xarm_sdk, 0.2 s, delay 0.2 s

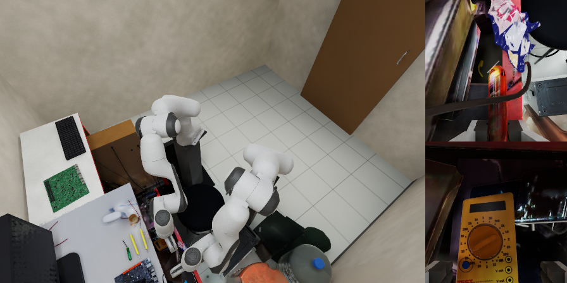R 568 75 168, 12 -4 -99, -32 -95 0, 77. L 590 254 132, 8 -12 -99, -93 34 -12, 16. Camera 624 441 1429, -46 -36 -81, -62 78 0
right.set_servo_cartesian([568.2, 74.6, 167.7, -180.0, -7.1, -18.8])
right.set_gripper_position(835)
left.set_servo_cartesian([589.7, 254.5, 131.9, -173.1, -4.9, -110.4])
left.set_gripper_position(173)

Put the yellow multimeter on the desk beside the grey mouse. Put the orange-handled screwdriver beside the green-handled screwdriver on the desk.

right.set_servo_cartesian([570.8, 77.1, 154.0, -180.1, -7.6, -18.7])
right.set_gripper_position(850)
left.set_servo_cartesian([589.8, 254.4, 131.8, -173.1, -5.0, -110.4])
left.set_gripper_position(0)
